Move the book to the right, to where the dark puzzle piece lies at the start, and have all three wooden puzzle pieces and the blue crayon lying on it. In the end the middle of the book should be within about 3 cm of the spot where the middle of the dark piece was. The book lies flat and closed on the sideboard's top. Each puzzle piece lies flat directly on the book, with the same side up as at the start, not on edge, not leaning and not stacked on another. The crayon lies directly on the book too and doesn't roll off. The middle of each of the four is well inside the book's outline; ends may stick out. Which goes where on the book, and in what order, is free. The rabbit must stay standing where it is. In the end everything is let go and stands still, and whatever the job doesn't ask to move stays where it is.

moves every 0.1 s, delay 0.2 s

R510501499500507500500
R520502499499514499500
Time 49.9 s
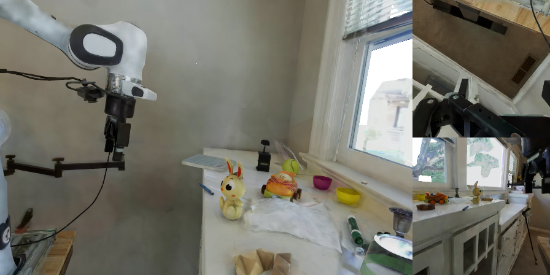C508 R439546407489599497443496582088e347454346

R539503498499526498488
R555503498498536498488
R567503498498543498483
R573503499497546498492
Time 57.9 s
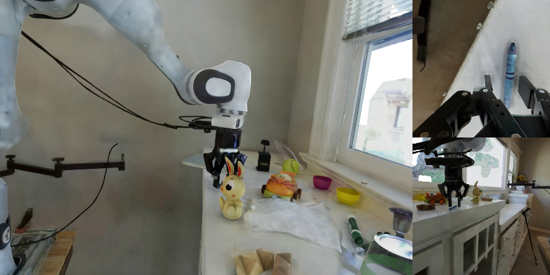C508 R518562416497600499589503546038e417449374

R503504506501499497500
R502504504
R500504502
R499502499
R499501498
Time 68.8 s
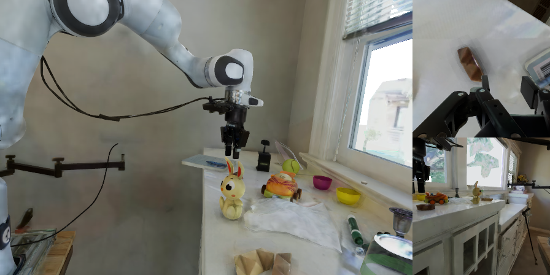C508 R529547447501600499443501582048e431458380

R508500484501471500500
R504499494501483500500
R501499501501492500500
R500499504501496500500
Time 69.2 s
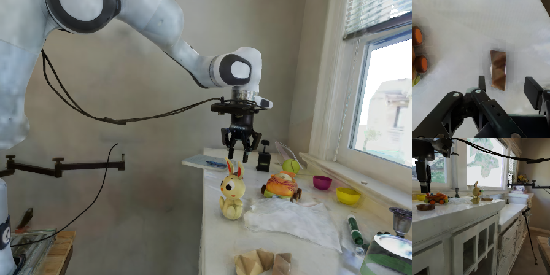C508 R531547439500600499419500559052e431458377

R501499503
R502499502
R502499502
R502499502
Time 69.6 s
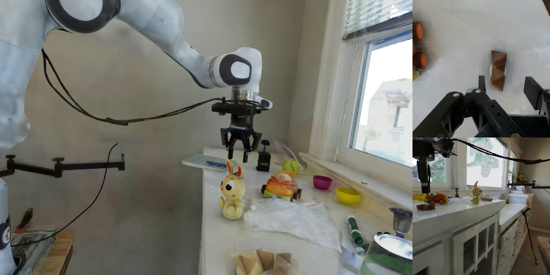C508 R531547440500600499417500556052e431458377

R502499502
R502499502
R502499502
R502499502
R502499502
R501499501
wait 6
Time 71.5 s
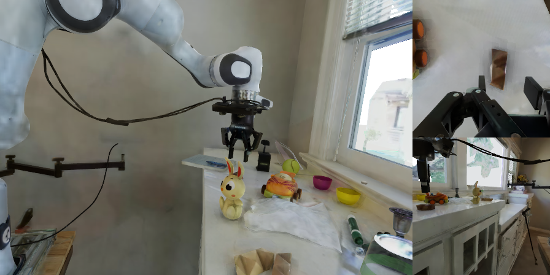C508 R532547440500600500417500556052e432458377

R502535503
R501532502
R501526500
R500521499498499498500
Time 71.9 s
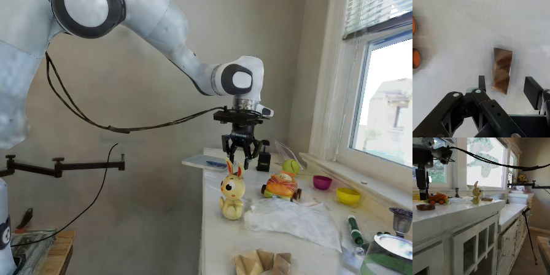C508 R533555442499600502417498555052e434460378

R500517498498499498500
R500515498497499498500
R500514498497499498500
R500513498497499498500
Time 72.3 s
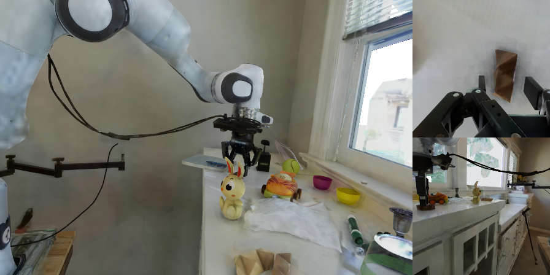C508 R533560442498600503417497555052e436461378

R500511498497499498500
R501509497497499498500
R501507497497499498460
R501507497497499498460
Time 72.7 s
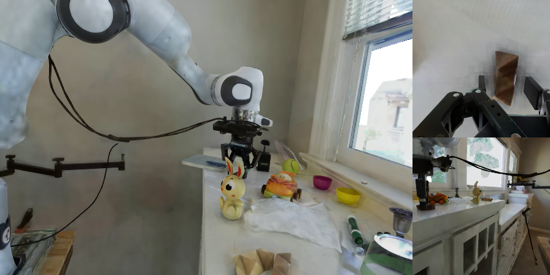C508 R532561442498600503417497555052e436462378

R501506497497499498460
R501506497497499498462
R500506498497499498471
R500505499498500499478
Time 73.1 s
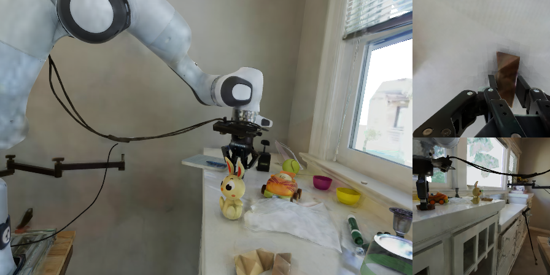C508 R533562442499600502416498555022e436462378

R499505499499501499478
R499505498499501500478
R499505498
R499505498
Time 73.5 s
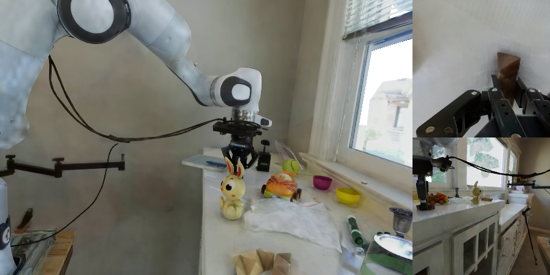C508 R533562442500600500415500553022e435461379

R499505498
R499505498
R499505498
R499505498
R499505498
R499505498
R499505498
R499505498
R499505498
R499505498
R499493498
R499481498
R498467502
R497453506
R491453519500500501490
R486458532500499502490
R480470554500498503490
R476480570500497504490
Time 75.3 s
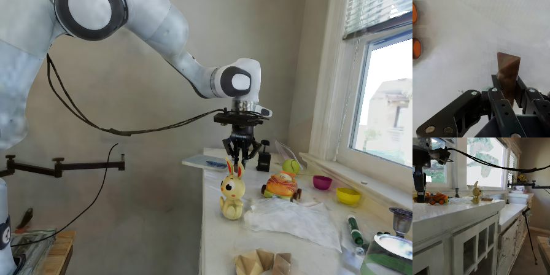C508 R533551446503600500415503552022e434461381

R476486581500497504490
R479490586500496503490
R484492580500497503490
R488493572500497503490
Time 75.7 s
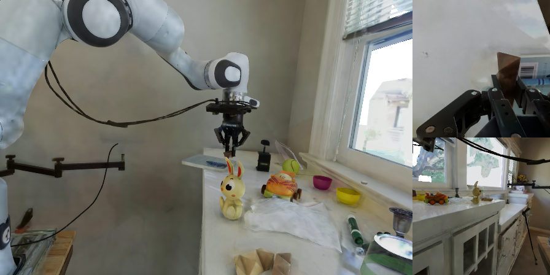C508 R525547468503600500412503548022e434463388

R494500556499499504490
R498507542499499504490
R503515525499501503490
R505520513500502503490
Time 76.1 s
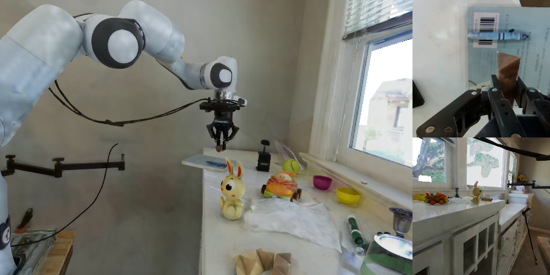C508 R520547488503600500410502543022e437471398

R505518504500502503490
R505514501
R506509502
R505506502
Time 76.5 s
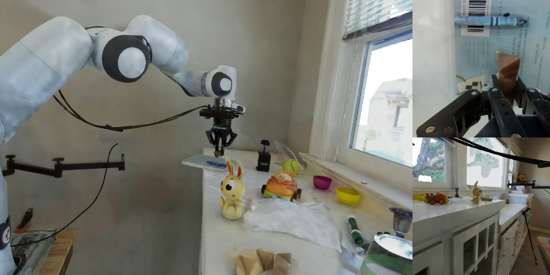C508 R520555491500600499410501543022e440476401

R504504502
R503503501
R503501501
R503499500
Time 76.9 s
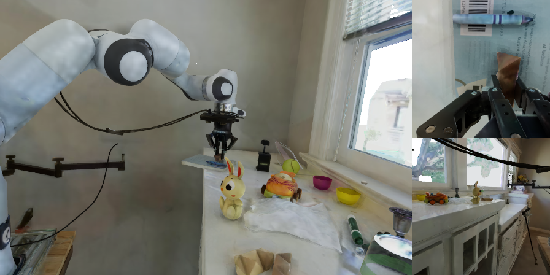C508 R520558491500600500410500543022e441477402

R503499500
R503499500
R503499500
R502499500
R502499500
R502499500
R502499500
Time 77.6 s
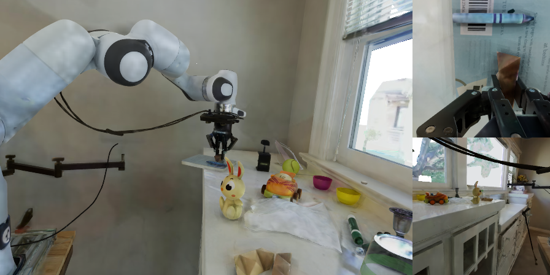C508 R521558492500600500410500544022e441478402

hold
hold
hold
hold
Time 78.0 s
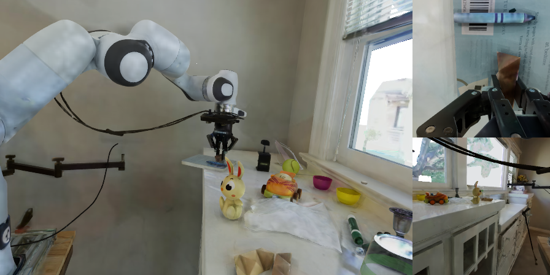C508 R521558491500600500411500545022e441478402

hold
R498499500
R498499500
R498499500499500500517
R498499500499500500517
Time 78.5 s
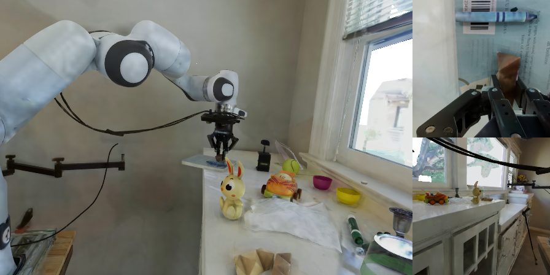C508 R522558491500600500411500545022e441478402

R498499500499500500517
R498499500499500500509
hold
hold
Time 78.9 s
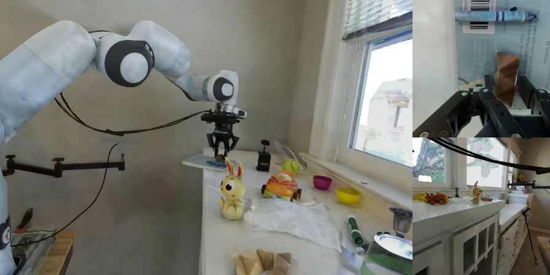C508 R521558492500600500410500545039e441478402

hold
hold
hold
hold
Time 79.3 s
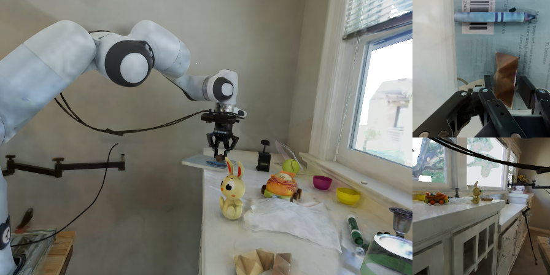C508 R521558492500600500411500545039e441478402

hold
R501491500
R501481499
R499471501
R496465503
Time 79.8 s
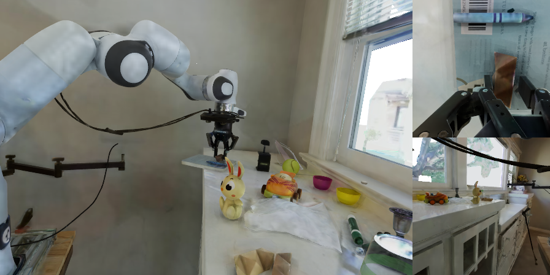C508 R521556492500600499411500545039e441478402

R488470510501490500511
R481478516501480501511
R471490525500467501523
R464499531500460500514
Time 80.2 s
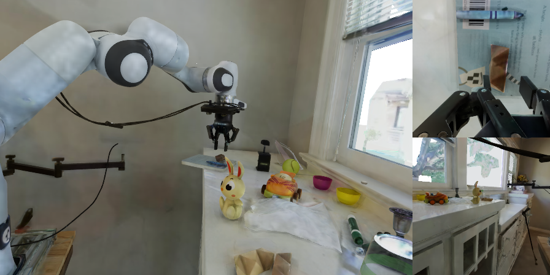C508 R519548494500600500408500540050e440478404

R461506535500455500528
R459510538500453500519
R465511532500458500524
R471510527500464500518
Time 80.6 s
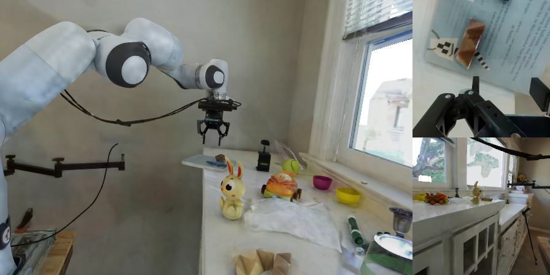C508 R508547505500600500400500500070e438478407

R484506516501476500509
R494503508501486500500
R500500502501492500500
R502500501501495500500
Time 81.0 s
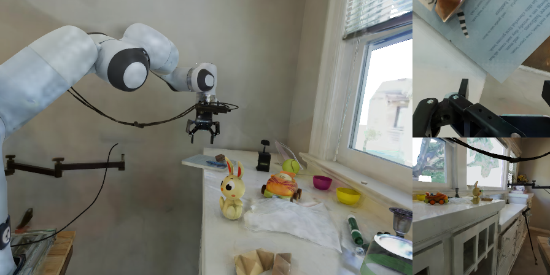C508 R500550511500600499404500473088e436479410

R502500501501496500500
R502500501502496501500
R501500501501497501500
hold
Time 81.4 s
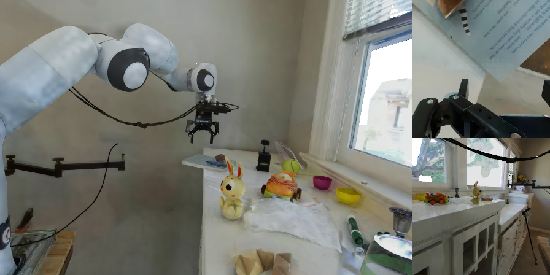C508 R500550511501600499405500470088e436479410

hold
R499500502
hold
hold
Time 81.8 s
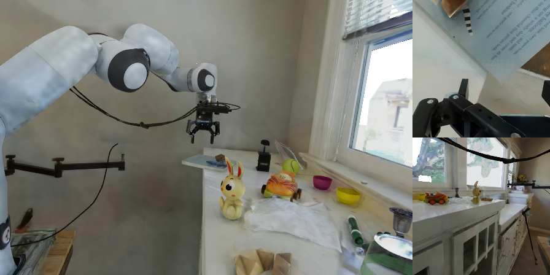C508 R501550511500600499405500469088e436479410

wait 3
R497510501
R495519502500498502500
R495530502
R495537503
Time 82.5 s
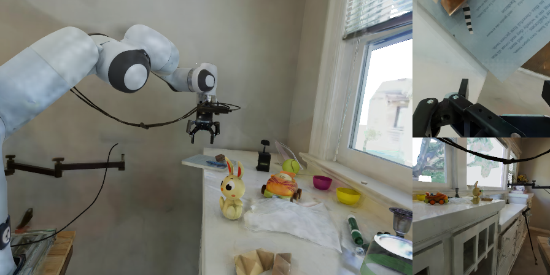C508 R501551511500600499405499468088e437481410

R497536502
R498531501
R501523495
R503517491
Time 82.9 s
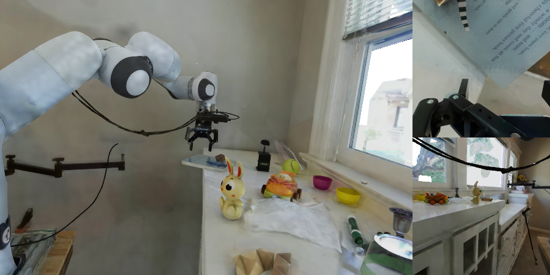C508 R499561513497600499406497467088e438483411

R505511486
R506506482
R507502479
R506499477
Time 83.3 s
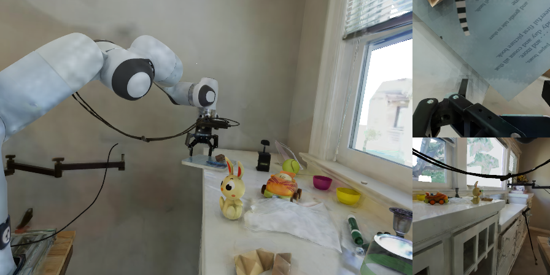C508 R501565511496600500406496467088e440483410

R505498476
R504497475
R505498472
R506498470
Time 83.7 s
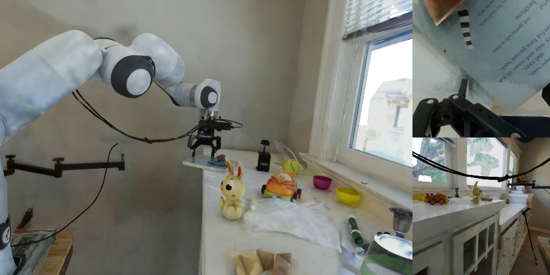C508 R503566507497600500406497467088e440482407

R507499467
R507499466
R508499463
R509500460
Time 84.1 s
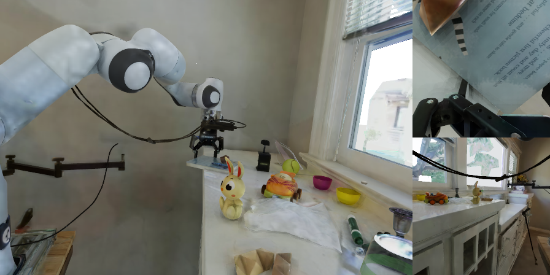C508 R507565502497600500406497467088e441479404

R510500457
R510499455
R510499454
R510500454
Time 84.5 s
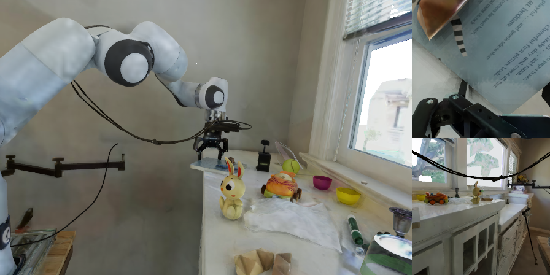C508 R511565493497600500406497467088e441476399

R510500453
R510501453
R510500453
R510500453
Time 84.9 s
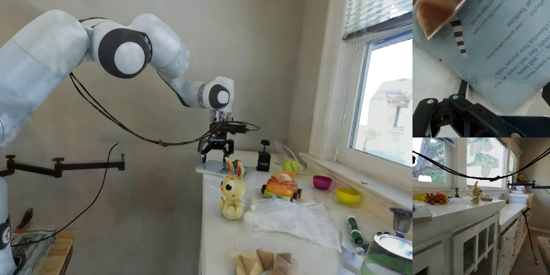C508 R516565483497600500406497466088e441472393

R510500453
R510500453
R510500455
R509500457
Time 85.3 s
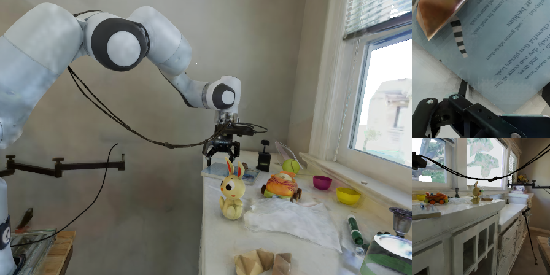C508 R521565473497600500406497466088e441470389

R504500467
R500500477
R496499484
R495500488
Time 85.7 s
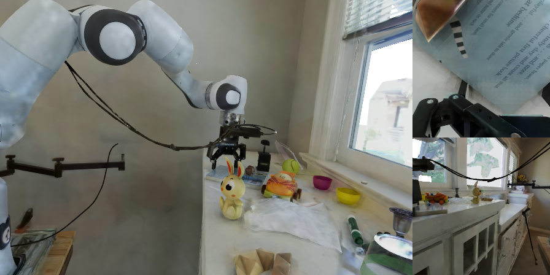C508 R524565465497600500406497466088e441468385

R495500488
R495500488
R494500489
R494501491
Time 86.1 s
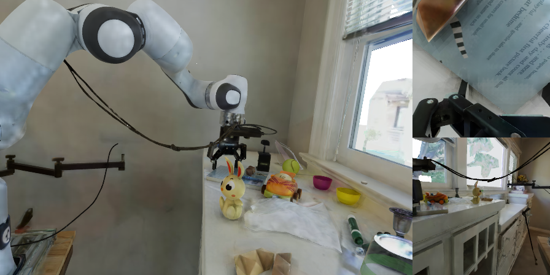C508 R524565464498600501406498467088e440467385

R494502494
R495504498
R497504500
R499504502
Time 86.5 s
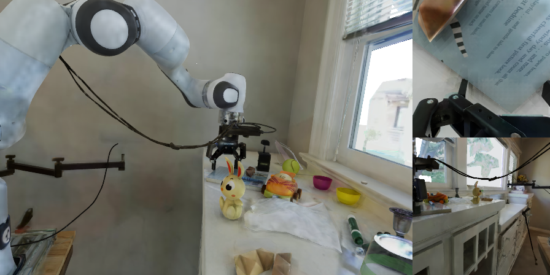C508 R523564461499600500406499467088e438465384

R500503502
R501501503
R501501503
R501501503
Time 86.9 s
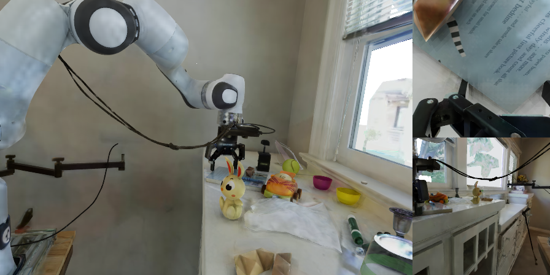C508 R522565461499600499406498467088e437464384

R501501503
R501501503
R502501503
R502500503
R502500503
R502499503
R502499503
R502499502
R502499501
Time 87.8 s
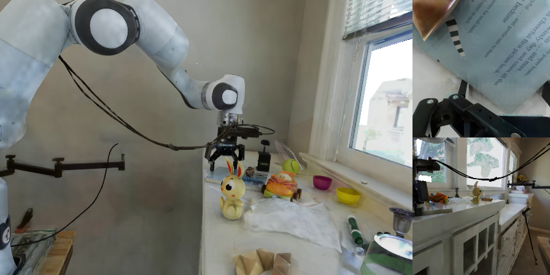C508 R522565461498600500406498467088e438465384

hold
hold
hold
hold
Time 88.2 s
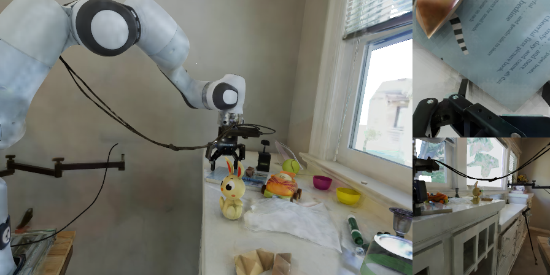C508 R523565462499600500406499467088e438465384

hold
R499488500
R498477501
R497463497
R496452493
R495450478499505500500
R494453465499509500500
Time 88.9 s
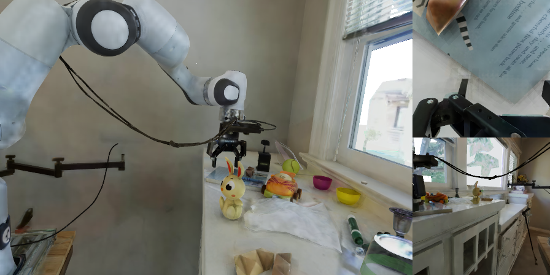C508 R524559462499600500405499468088e437464384

R495456444499515500494
R495460427499520500494
R492462415499523500492
R489463410498524500500
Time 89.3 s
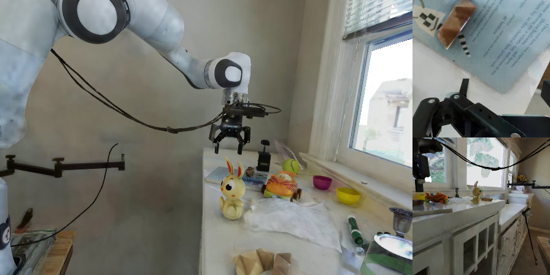C508 R526545453499600501403499478081e431458381

R486462409498525500494
R484463411497525500500
R483464413498525500494
R484465414498525500500
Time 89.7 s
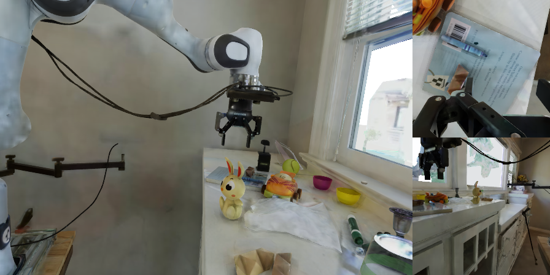C508 R527532428498600502400498501075e421451374

R484470414498526500493
R485474413498526500500
R486482412498526500494
R486489412499526500500
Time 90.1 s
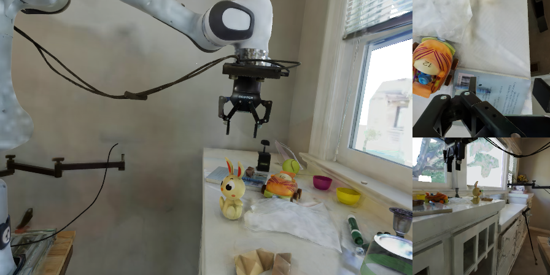C508 R526521403499600501403499525068e412447370

R486497411499526500494
R486502412499526500500
R486507412500525501493
R487509414500525500500
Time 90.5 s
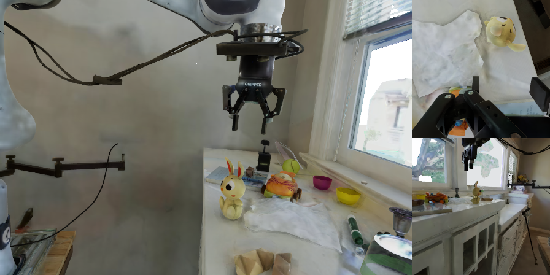C508 R526517376500600500412500547060e407445366

R489519417500526500494
R490527419500527500500
R493541426499526499494
R496553431499526498500
